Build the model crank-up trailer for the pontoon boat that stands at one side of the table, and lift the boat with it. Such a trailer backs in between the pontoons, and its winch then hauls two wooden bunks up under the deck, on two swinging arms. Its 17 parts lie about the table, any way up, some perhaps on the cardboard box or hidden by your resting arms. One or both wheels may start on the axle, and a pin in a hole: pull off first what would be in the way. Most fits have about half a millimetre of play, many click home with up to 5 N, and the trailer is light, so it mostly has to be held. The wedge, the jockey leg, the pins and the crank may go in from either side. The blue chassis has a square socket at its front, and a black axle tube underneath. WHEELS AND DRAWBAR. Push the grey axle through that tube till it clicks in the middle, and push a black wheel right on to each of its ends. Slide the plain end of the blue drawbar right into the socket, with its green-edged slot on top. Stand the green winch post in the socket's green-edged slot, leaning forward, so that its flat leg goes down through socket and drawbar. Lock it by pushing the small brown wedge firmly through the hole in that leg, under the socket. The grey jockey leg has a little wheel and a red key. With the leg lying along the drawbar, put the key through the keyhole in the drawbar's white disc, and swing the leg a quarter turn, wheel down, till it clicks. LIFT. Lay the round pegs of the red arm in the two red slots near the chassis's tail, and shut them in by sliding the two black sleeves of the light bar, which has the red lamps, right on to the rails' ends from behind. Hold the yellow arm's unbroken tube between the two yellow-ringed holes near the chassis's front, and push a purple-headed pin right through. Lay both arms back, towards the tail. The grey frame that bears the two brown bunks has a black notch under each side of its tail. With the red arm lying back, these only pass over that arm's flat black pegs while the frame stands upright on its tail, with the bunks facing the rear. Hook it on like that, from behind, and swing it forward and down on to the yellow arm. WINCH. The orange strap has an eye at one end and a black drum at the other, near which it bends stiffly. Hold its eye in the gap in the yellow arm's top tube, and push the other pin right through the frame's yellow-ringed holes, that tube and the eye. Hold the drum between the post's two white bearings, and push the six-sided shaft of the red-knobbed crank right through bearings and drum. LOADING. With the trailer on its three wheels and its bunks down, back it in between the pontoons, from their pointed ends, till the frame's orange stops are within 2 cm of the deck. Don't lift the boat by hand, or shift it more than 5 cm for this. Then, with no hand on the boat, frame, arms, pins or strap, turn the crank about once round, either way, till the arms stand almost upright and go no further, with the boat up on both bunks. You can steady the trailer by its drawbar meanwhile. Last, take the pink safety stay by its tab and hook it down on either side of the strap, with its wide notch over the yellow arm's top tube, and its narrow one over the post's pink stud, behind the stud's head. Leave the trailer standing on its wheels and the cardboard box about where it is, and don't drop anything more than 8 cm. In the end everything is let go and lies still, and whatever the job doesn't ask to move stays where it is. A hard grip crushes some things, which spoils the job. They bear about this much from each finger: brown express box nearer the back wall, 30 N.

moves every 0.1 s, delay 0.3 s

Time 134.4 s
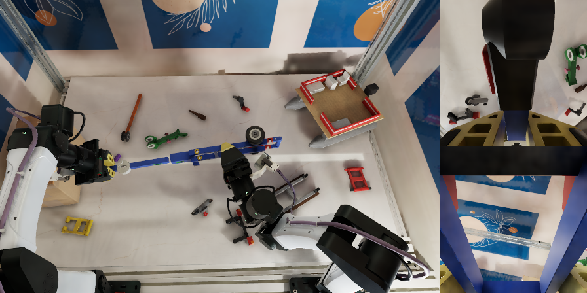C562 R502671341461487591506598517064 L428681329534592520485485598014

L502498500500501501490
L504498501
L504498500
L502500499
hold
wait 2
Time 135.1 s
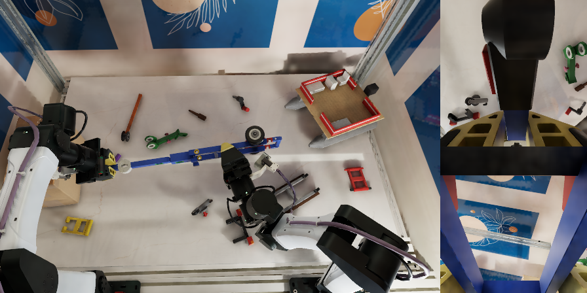C562 R502671341460487591506598517064 L429680330533592520486484598014

L502500499
L504500499
L505500499
L506500499
L505499500
L507499500
L507498500
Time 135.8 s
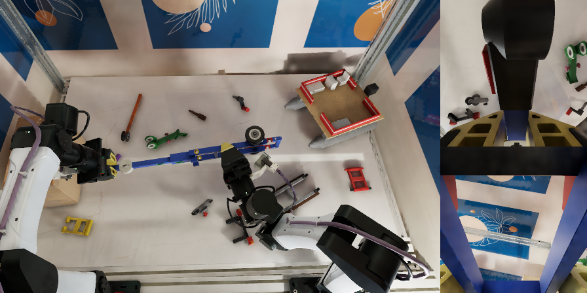C562 R502671341460487591506598517064 L430680330533592520486484598014

L506498500
L506498500
L506498500
L506498500
L506499500
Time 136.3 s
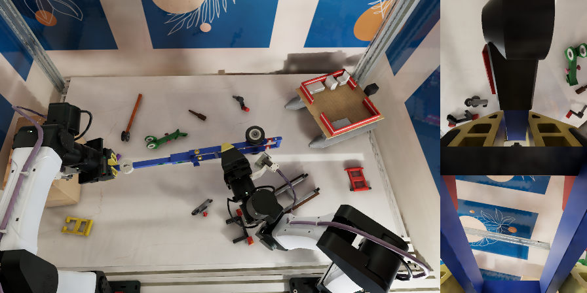C562 R502671341461487591507598517064 L430680330531593519485484598014

L506499500
L505499500
L505499500
R498499500 L505499500
R498499500 L505499500
R498499500 L504499500
R498499499 L504499499
R498499499 L504499499
R498499499 L504499499
R498499500 L504499499
R498499499 L503499499
R498499499 L503499499
R498499500 L503499499
R498499500 L503499499
R498499500 L503499499
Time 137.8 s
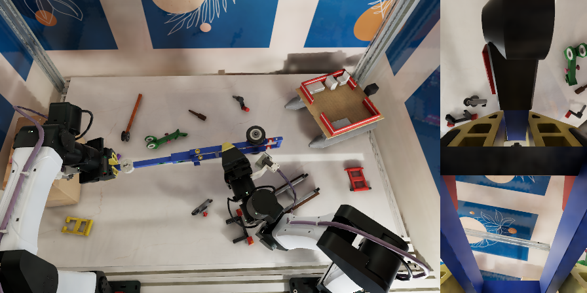C562 R502671341461487591507598517064 L431680330531593520485484598014

R498499500 L503499499
R498499500 L508499500
R498499499 L512499501
R498500499 L516499501
R496500498 L519499501499502499490
R494500497500497500490 L521499500498502499490
R491500496500495499490 L523499498498503498490
R489500495500494499490 L521500496497504497490
R487500493500493499490 L523501496497505496490
R485500492500492499490 L524501495496506496490
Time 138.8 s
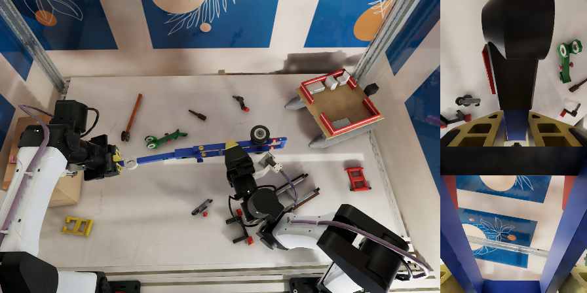C562 R505671343466487593507598517064 L433679332529593523483481597014

R484500492500492499490 L526501496497506496490
R483499492501491499490 L528502495496507495490
R482499491501490499490 L529503495496508494490
R481499491501489499490 L531503495496508494490
R480499490501489499490 L530503495496509493490
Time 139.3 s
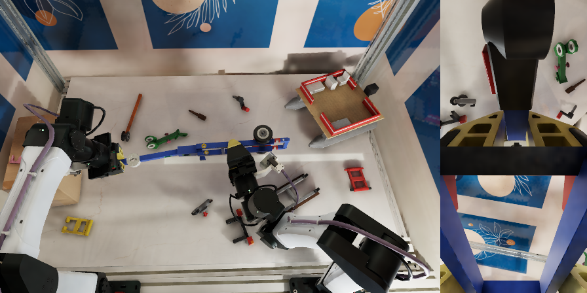C562 R507671344469487594508598516064 L435679333526593525480480596014

R479499489501488500490 L529503495496509493490
R478499489501488500490 L528504494496510492490
R477499488501488500490 L527504494496510492490
R477499488501487500490 L527504494496511492490
R477499488501487500490 L527504494496511492490
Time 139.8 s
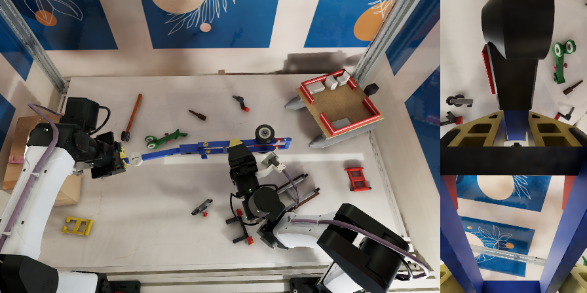C562 R508671344471487595509598516064 L436678334524594526479479595014

R477499488501487500490 L527504494496511492490
R477499488501487500490 L527504494496511492490
R477499488501487500490 L527504494496511492490
R477499488501487500490 L527504494496511492490
R477499488501487500490 L527504494496511492490
R477499488501487500490 L527504494496511492490
R477499488501487500490 L527504494496511492490
R477499488501487500490 L527504494496511492490
R477499488501487500490 L500500500500500500490
R477499488501487500490
R477499488501487500490
R477499488501487500490 L502501499
R477499488501487500490 L502501499
R477499488501487500490 L502501498
R477499488501487500490 L502501499
R477499488501487500490 L502501498
R477499488501487500490 L502501499
R477499488501487500490 L502501499
R477499488500487500490 L502501499
R477499488500487500490 L501501499
R477499488501487500490 L500501500
R477499488501487500490 L500500500500500500490
R477499488500487500490
R477499488500487500490
R477499488501487500490
R477499488501487500490
R477499488501487500490
R477500488500487499490
R477500488500487499490
R477500488500487499490
R477500488500487499490
R477500488500487500490
R477500488500487499490
R477500488500487499490
R477500488500487499490
R477500488500487499490
R500500500500500500490
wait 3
L500501502499501499490
R498500499 L499501503499502499490
R497500499 L499502505499503499490
R497500499 L499502506498505498490
R496502500 L500504507497506498490
R496503500 L500506507497506498490
R495504500 L500507506496505498490
R494504500 L500507506496505498490
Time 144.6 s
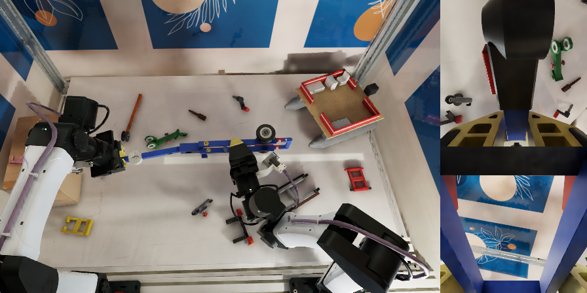C562 R508670344472486595507598517064 L436677335525593527480478596014

R493504500 L500507507496506497490
R493504500 L500507506496506497490
R492504500 L501507505495506497490
R492504499 L501507505495505497490
R492504500 L501507504495505497490
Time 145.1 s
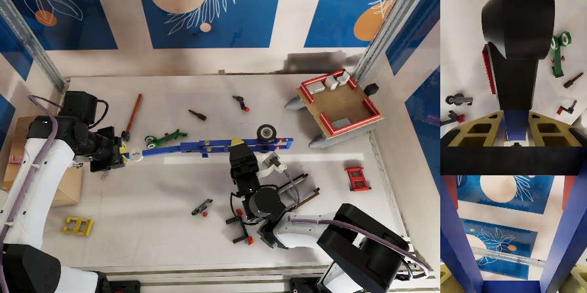C562 R509670344473485595507598517064 L436677337527593525486478597014

R492504499 L501508503495505497490
R492504499 L501508503494505497490
R493504499 L502508503494506497490
R493504499 L502509503494505496490
R493504499 L502509502494505496490
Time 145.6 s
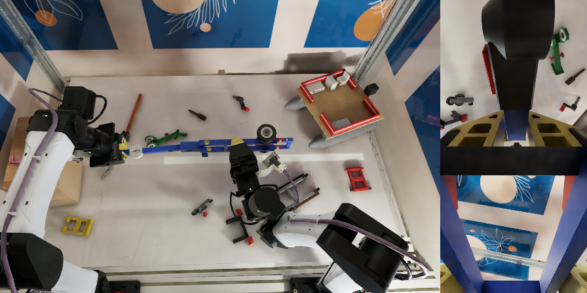C562 R509670345473485595507598517064 L436677340530593523491478597014

R492504498 L502508499494503496490
R492504498 L502506497494501496490
R493504499 L502507496494501496490
R493504499 L502508495494502496490
R493505498499498498490 L503509496494503497490
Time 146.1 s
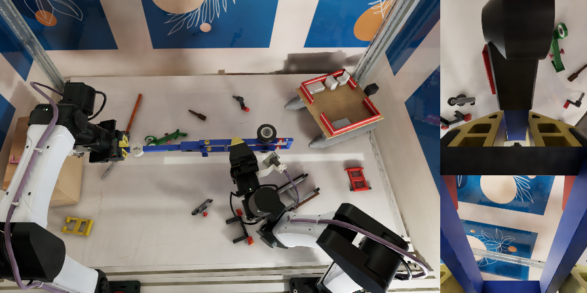C562 R509670345474485595507598517064 L436678342532592521496479598014

R493505498499498498490 L504510496494504498490
R494505499499498498490 L504510496493503499490
R494504499 L505509497493503500490
R494504499 L505508497493501500490
R494504499 L505507496493500500490
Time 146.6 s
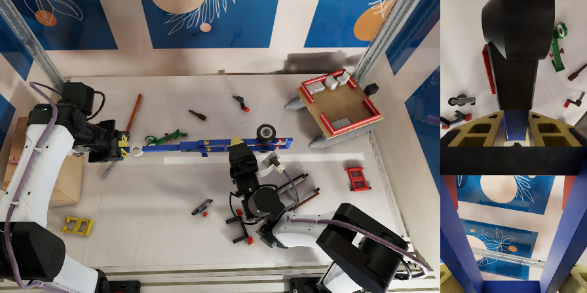C562 R508670345473485595507598517064 L436678342533592521497479598014

R494504499 L504506495494499499490
R494504499 L504506495494498498490
R494504499499498498490 L507506495494498498490
R494504499499498498490 L511506495494499498490
R494504499499498498490 L511506495494499498490
R494504498499498498490 L513506495494500498490
R493505498499497498490 L516506495494501498490
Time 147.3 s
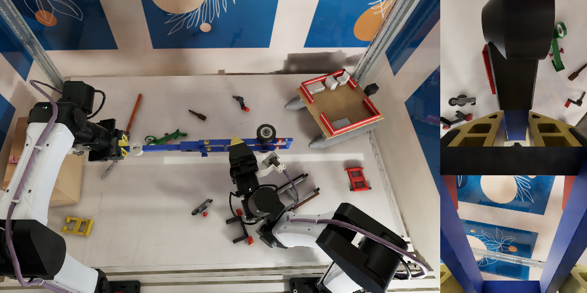C562 R508670345474485595507598517064 L436678343533592521497479598014

R492505498499497498490 L515506495495501498490
R492504498499496498490 L517506495495502498490
R491504498499496498490 L520506495495503498490
R490504497499496498490 L519506495495503497490
R490504497499495498490 L518505495496504497490
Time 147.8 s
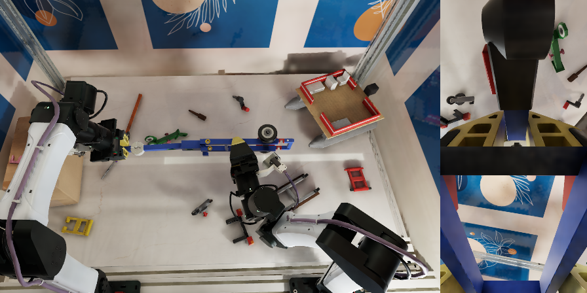C562 R509670345476485596507598517064 L437678343532593521495480598014

R488503497499494498490 L517506494495504497490
R488503497499494498490 L517506494495504497490
R488503497499494498490 L517506494495504497490
R488503497500494498490 L516506494496505497490
R488503497500494498490 L516506494496505497490
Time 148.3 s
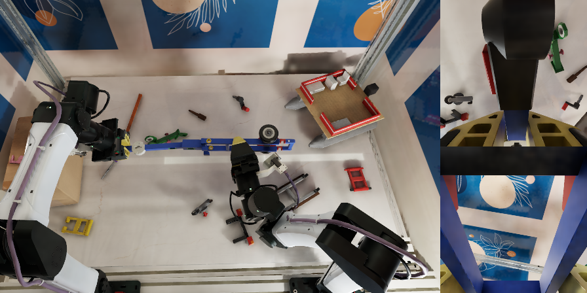C562 R510670345477486596507598516064 L437678343531593521494480598014

R488503497500494498490 L516506494496505497490
R488503497500494498490 L516506494496505497490
R488503496500494498490 L516506494496505497490
R488502496500494498490 L516505494496505497490
R488503497500494498490 L516506494496505496490
R488502497500494498490 L516505494496505496490
R488502496500494498490 L516506494496505497490
R487503497500494498490 L514505497495505497490
R487503497500494498490 L510504500495506497490
R486503497500494498490 L509503502496507498490
R486503497499494497490 L508504503495507498490
R485504497499494497490 L506504503495506498490
R484505496499493497490 L504505503495506498490
R484505496499493497490 L504505500494503496490
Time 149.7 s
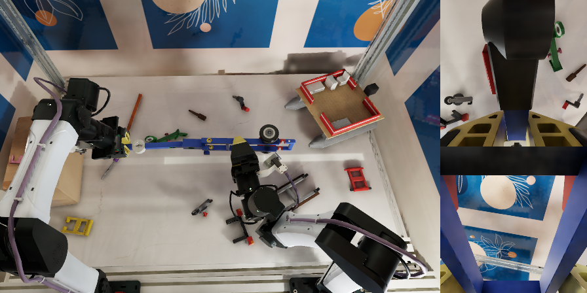C562 R510670345478485596507598517064 L437677344531593521496479598014

R483506496499493497490 L505505497494500495490
R483506496499493496490 L505507495494501494490
R484506496499493496490 L506508495494503494490
R484506495499493496490 L508509495494504495490
R484507496499493496490 L510510495494505497490
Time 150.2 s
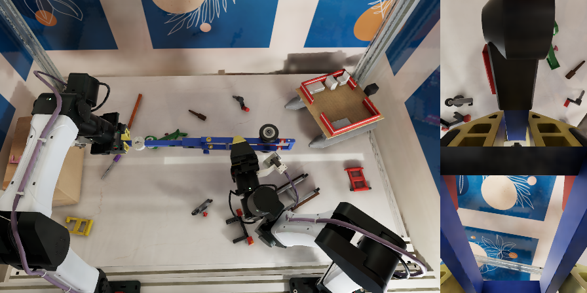C562 R510670346478485596506598517064 L437676346531593520501478598014

R485507496499494496490 L510510496493504498490
R485507496499494496490 L510510497493504500490
R485506496499494496490 L509509497493502500490
R485505496499494497490 L509507496494499500490
R485505496499493497490 L508506495494498498490
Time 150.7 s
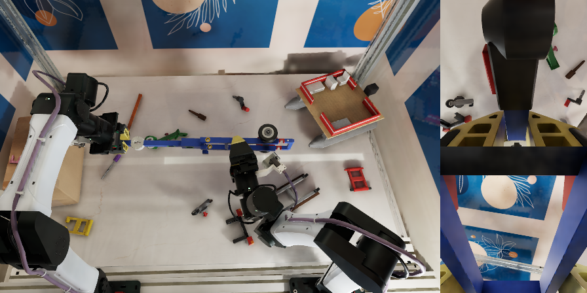C562 R509670346478485596506598517064 L436676346531593520502478598014

R485505496499493497490 L507505495494496497490
R485505496499493497490 L512505495494497496490
R485505495499493497490 L515505495494498496490
R485505495499493497490 L516505495494499497490
R485505495499493497490 L519505495495500496490
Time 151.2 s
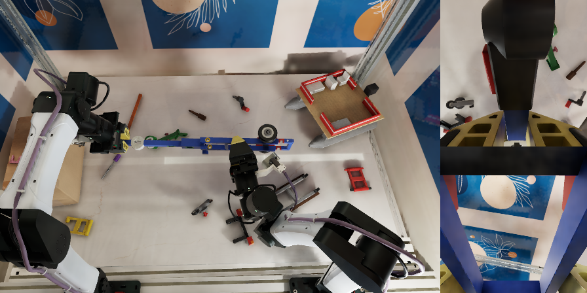C562 R509670346478485596506598517064 L436676347530593520502479598014

R484505495499493497490 L521505495495501496490
R484504495499492497490 L520505495495501496490
R483504495499492497490 L522505495496502496490
R482504495499491497490 L525505495496504496490
R482504494499491497490 L524505495496504496490
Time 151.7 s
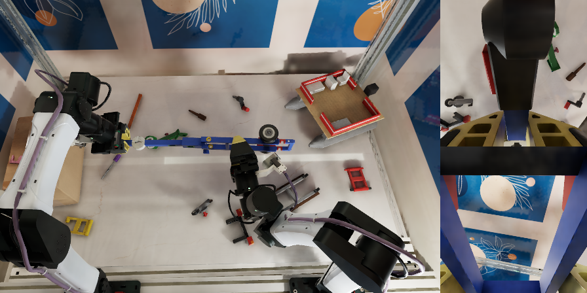C562 R510670346480485597506598516064 L437676346530594519500480598014

R481504494500490497490 L523505494496504495490
R480503494500490497490 L523505494496504495490
R480503494500490497490 L523505494496505495490
R480503494500490497490 L522505494496505495490
R480503494500490497490 L522505494496505494490
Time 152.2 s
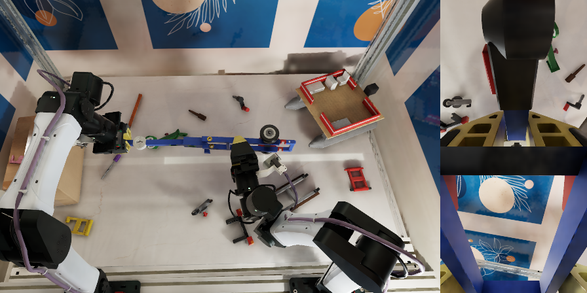C562 R510671346481486597507598516064 L438676347528594520499480598014

R480502494500490498490 L522504494496505494490
R480503494500490498490 L522505494496505494490
R480503494500490498490 L522505494496505494490
R480503494500490498490 L522505494496505494490
R480502494500490498490 L522505494496505494490
R480502494500490498490 L522505494496505494490
R480503494500490498490 L522505494496505494490
R480503494500490498490 L522505494496505494490
R500500500500500500490 L500500500500500500490
hold
hold
hold
L502500499
L502500499
L501501499
L501500499
L502500499
L502500499
L501500499
hold
L500500500
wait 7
R500500500
hold
hold
hold
hold
hold
hold
L500501501
R499500500 L501501502499502499490
R498500500 L501502503498503498490
R498500500 L501503503498503498490
R497502500 L502506502496503497490
R497504500 L502509501494502496490
R496504500 L503510501493503496490
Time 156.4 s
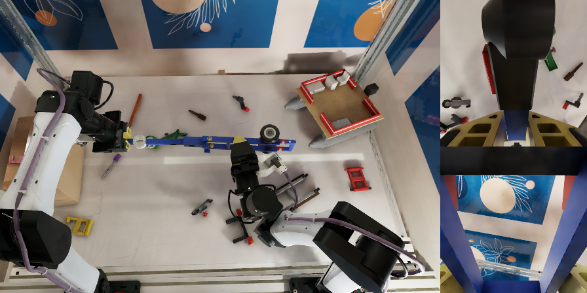C562 R510670346481485597507598517064 L438675347528594521501478597014

R496504500 L503511501493503496490
R495504500 L504511500493503496490
R495504500 L504511499492503495490
R494504500 L503509497492500494490
R493505500 L503508495492497493490
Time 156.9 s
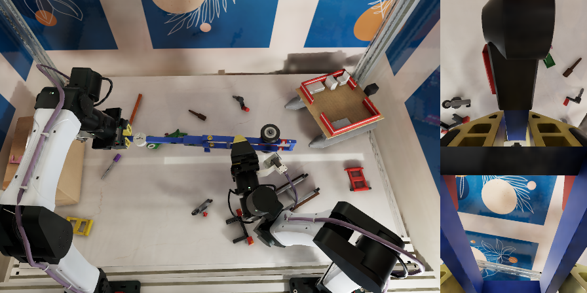C562 R511669346482485597506598517064 L438675349530593521505477597014

R493505500 L503509493492499493490
R493506500 L504511492492502494490
R493507499498499497490 L506512493493504496490
R494508499498499497490 L507514493493506499490
R495508500498499497490 L507514494492505501490
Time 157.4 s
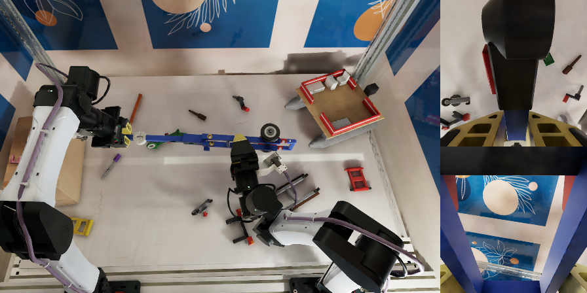C562 R510669346482484597505598517064 L438675350533592520505477597014

R495508500498499497490 L507513495492504503490
R495508500498499497490 L507511495492501504490
R495507500498499497490 L506509493492497504490
R494507499498498497490 L504509492492495501490
R493506499499498497490 L503509490491493498490
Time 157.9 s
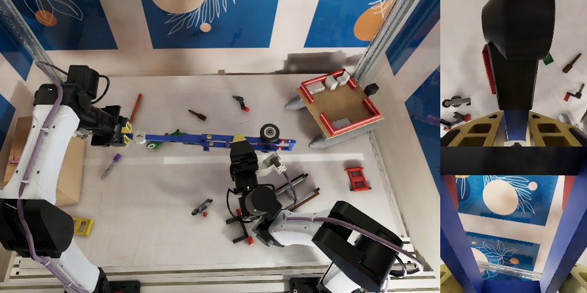C562 R510669346483484597505598517064 L438675351533592520508476597014

R492506499499498497490 L507509490491495498490
R492506499499497497490 L510510490492497498490
R492506499499497497490 L511509491493498498490
R492506499499497497490 L514510491493499498490
R492506499499497497490 L516510490493500498490
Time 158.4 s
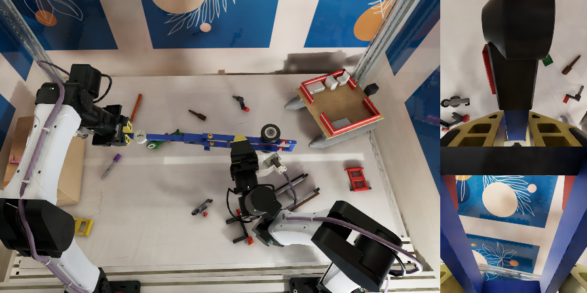C562 R511669347484484597505598517064 L438675351532593520506477597014

R491506498499496497490 L516510490493500498490
R491506498499496496490 L518510490494502498490
R490506498499496496490 L520510490494503498490
R489506498499495496490 L520510490494503498490
R489506498499495497490 L519510489494503497490
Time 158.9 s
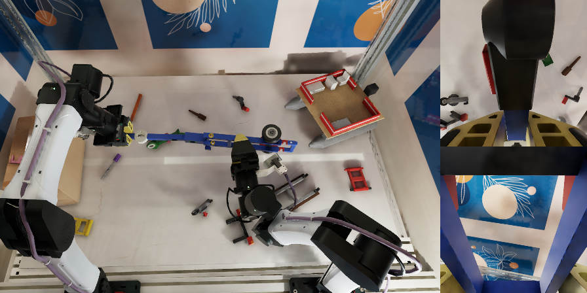C562 R511669347486484598505598517064 L439675351532593520504478598014

R488505498499494497490 L518510489493503497490
R488505498499494497490 L517510489493504497490
R487505498499494497490 L517510489493504497490
R487505498499494497490 L517510489493504497490
R487505498499494497490 L517510488493504497490
R488505498499494497490 L518510489493504497490
R487505498499494497490 L517510489493504497490
R487505498499494497490 L517510489493504497490
R487505498499494497490 L517510489493504497490
R487505498499494497490 L518510488493504497490
R488505498499494497490 L517510488493504497490
R500500500500500500490 L500500500500500500490
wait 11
L500500500
hold
hold
hold
hold
hold
hold
hold
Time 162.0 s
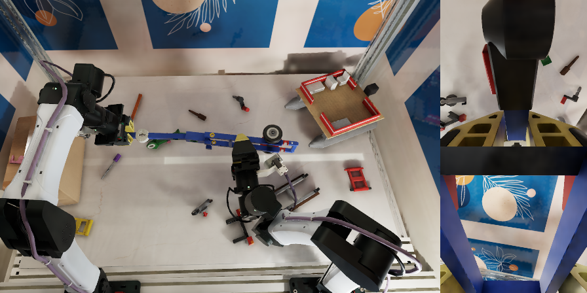C562 R512669347487484598505598517064 L439674352531593521504477597014

hold
hold
L500502499
L500502499
L500502499
L500502499
L500502499
L500502499
hold
R500500500
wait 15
L501502500
R499500500 L501502501498502500490
L502501501498503501490
R498500500 L503501502498503501490
R498500500 L503500502498504500490
R497500501 L504499502499505500490
R497500500 L505500502499505500490
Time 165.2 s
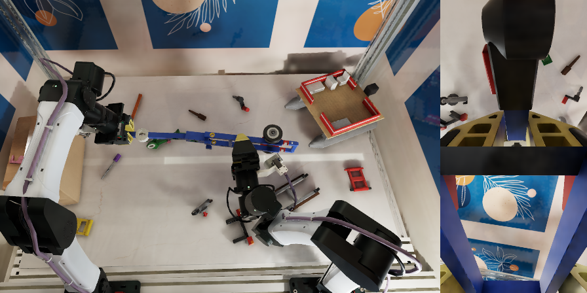C562 R512669347487484598505598517064 L439674352531593519505479598014

R496501500 L505500502498505500490
R496501500 L506500501498505500490
R495502500 L506500500498506500490
R495502500 L505500498498502498490
R495503500 L503499497498499495490
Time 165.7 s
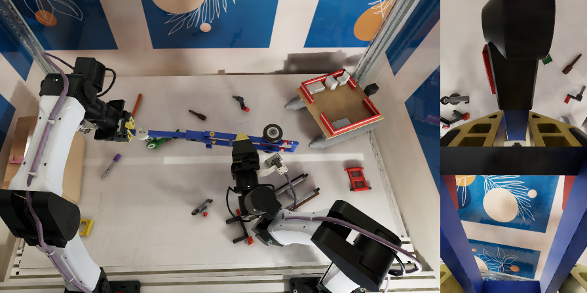C562 R512668347488484598505598517064 L439673353531594516508480598014

R494503500 L503501495498502495490
R494503500 L504503495498505494490
R494504499 L505505496498508498490
R494505500 L508507496499510501490
R495505500 L508506497499508504490
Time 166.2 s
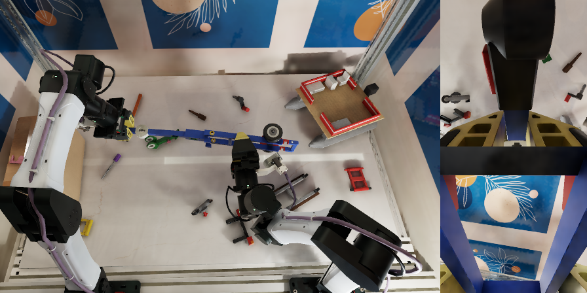C562 R512668347488483598504598517064 L439673354532593515509481598014

R495504500 L508504497499505506490
R496503500 L508501497499502507490
R496502500 L507500496498498506490
R495502500 L505501494497495502490
R494502500 L503502493496493498490
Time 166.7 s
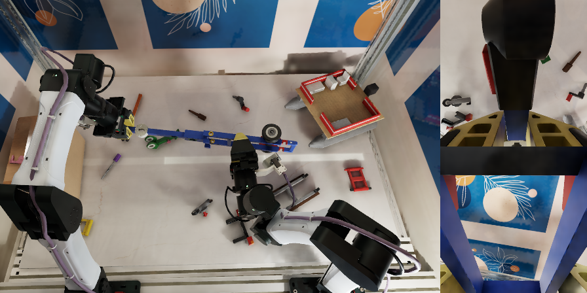C562 R511668347488484598505598517064 L439673355531594516513479597014

R494501499 L508502494497496498490
R494501499 L512502494498498498490
R494501499 L513502495
R493502499 L515502495499501498490
R493501499 L517502495500503498490
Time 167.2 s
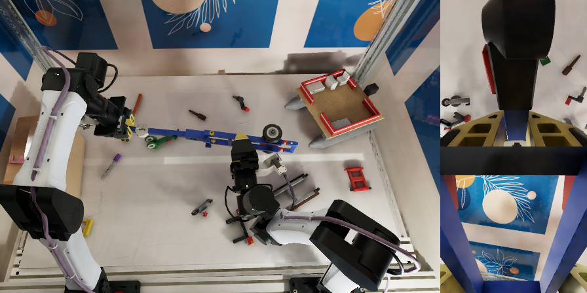C562 R512668347489484598505599516064 L439672355529595515510481598014

R492501499501497499490 L517502495500503498490
R492501499501497499490 L519502494500504498490
R492501499501497499490 L522503494500506497490
R492500499501496499490 L522502494501506497490
R491499498501496500490 L522501494500506497490
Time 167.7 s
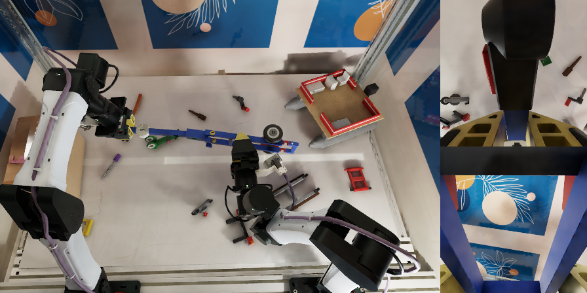C562 R512669347490484598505599516064 L440673354528595515508482598014

R491499498501496500490 L521501493500506497490
R491498498501495500490 L521500493500506497490
R490498498501495500490 L520500493500506497490
R490499498501495500490 L520500492500506497490
R490498498501495500490 L520500492500506497490
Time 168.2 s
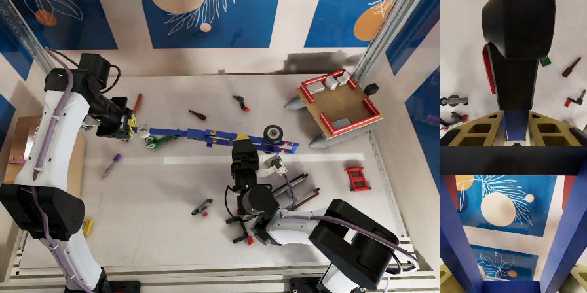C562 R513669347491485598506599516064 L440673355528595515508482598014

R490498498501495500490 L520500492500506497490
R490498498501495500490 L520500492500506497490
R490499498501495500490 L520500492500506497490
R490498498501495500490 L520500492500506497490
R490498498501495500490 L520500492500506497490
R490498498501495500490 L520500492500506497490
R490498498501495500490 L520500492500506497490
R500500500500500500490 L500500500500500500490
hold
hold
hold
hold
hold
hold
hold
hold
hold
hold
hold
L500500500
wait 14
L495501501
L492501502
L490501503
L491501505499502500490
R502501501 L492501507499503500490
R503502501 L493501508499504499490
R503502501 L493501507499504499490
R503502501 L493500506499504499490
R503502501 L493500506499504500490
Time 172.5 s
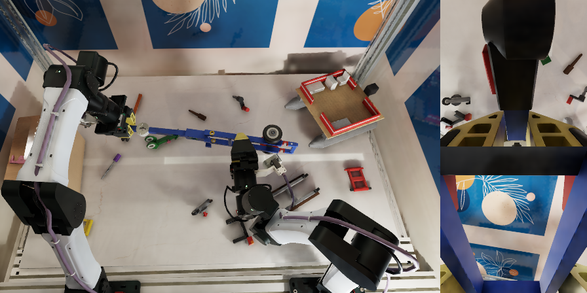C562 R512669347491485598505599516064 L440673356531594513512483598014

R503502501 L492501503
R503502501 L492502500
R503502501 L491502497
R503502500 L491502497498498501490
R503502500 L491502497498498501490
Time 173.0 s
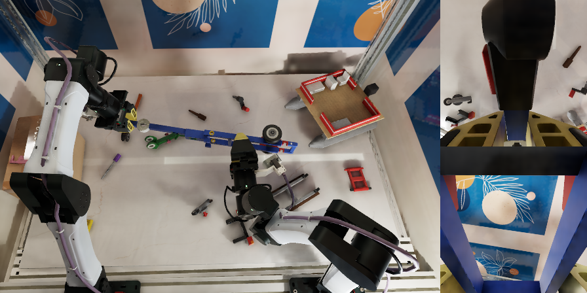C562 R512669347490484598505599516064 L440673360534593511519482597014

R503502500 L492502497498498502490
R504502501 L492503497498498503490
R504502501 L493503497498499503490
R504502500 L493503497498499503490
R504502500 L494503497498499503490
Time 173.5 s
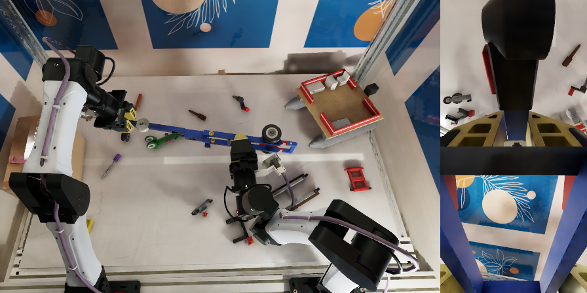C562 R511669347489484598505599516064 L440672360535593511518481597014

R504502500 L494502497498499503490
R504502500 L494503497498499503490
R504502500 L494502497498499503490
R504501501 L495502497498499503490
R504500501 L496502497498499503490
R504499501 L496502497498499502490
R504499501 L496502497498499502490
R504498501 L496502497
R504498501 L497502497
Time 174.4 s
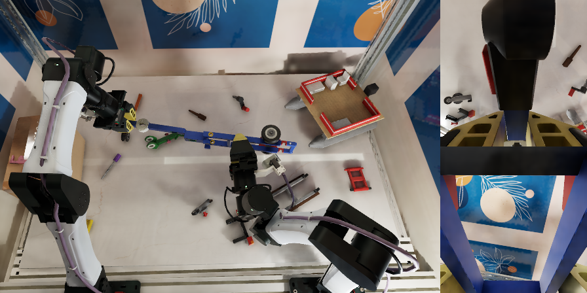C562 R511670347489485598506599516064 L439672360535593511518482597014

R504498500 L497502497
R503498500 L498502497
R503498500 L499502496
R503498500 L499502496
R503498500 L499501496
R503498500 L500501496
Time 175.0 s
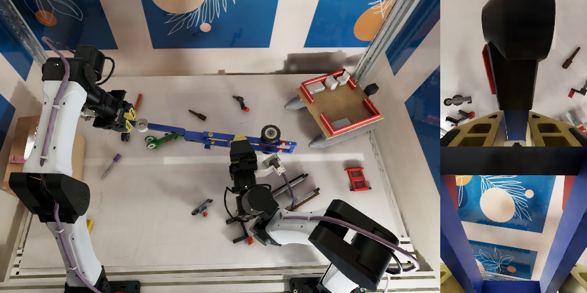C562 R511670347489485598506599515064 L439673360534593511518482597014

R503498500 L500501495
R502498500 L500501495
R501498500 L500501496
R501498500 L500501495
R501498500 L500501495
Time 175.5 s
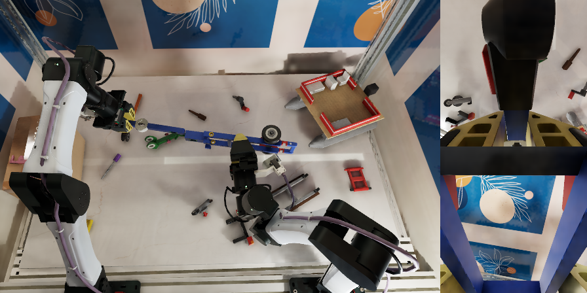C562 R512670347490485598506599515064 L439673360533594511518482597014

L500501496
L501502493
L502504491498499499490
L502504491
L501496496
L501486502507499499490
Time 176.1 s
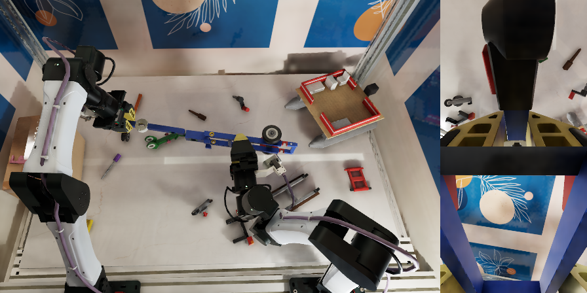C562 R512670347490486598506599515064 L439674359533594510518484597014

L501484503508500499490
L501484503508500499490
L501484503508500499490
L501485504508500499490
L502490506507500499490
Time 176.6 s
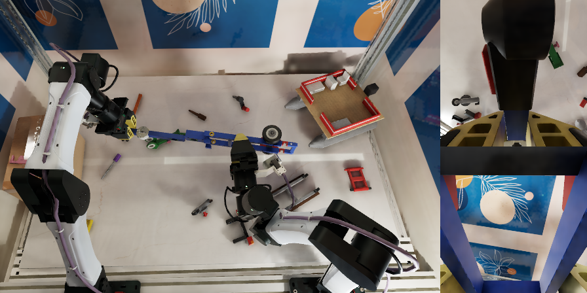C562 R512670347490485598506599515064 L439678357533594503517491598014

L502497508505500499490
L501502510503500499490
L501503511504500499490
L501502511504500499490
L502502511504500499490
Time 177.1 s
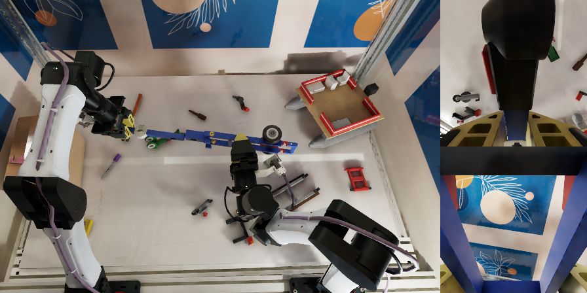C562 R512669347490485598506599516064 L438673355533594507517486598014

L502500512504500499490
L502500511504500499490
L501500509503500499490
L501501507
L501501505
